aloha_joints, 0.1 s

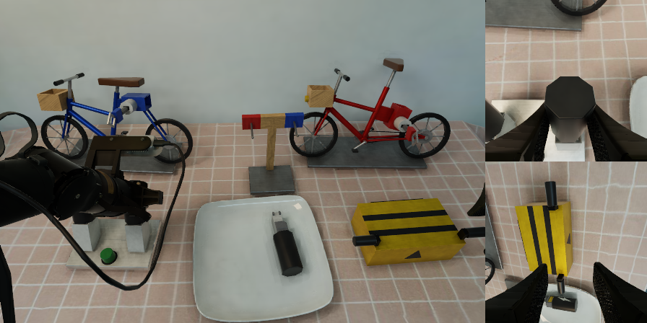R joints -8 67 -50 7 62 78, 237 -302 177, 28 8 -96, -96 -3 -28, 45. L joints -16 87 -46 15 21 -28, 348 218 104, 53 -1 -85, -3 -100 -1, 36. Camera 15 16 541, 70 1 -72, 0 -100 -2
[-0.274, 1.513, -0.800, 0.255, 0.372, -0.481, 0.36, -0.133, 1.167, -0.870, 0.128, 1.085, 1.362, 0.45]

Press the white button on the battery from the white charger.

[-0.250, 1.501, -0.822, 0.156, 0.385, -0.352, 0.00, -0.133, 1.167, -0.870, 0.128, 1.085, 1.362, 0.45]
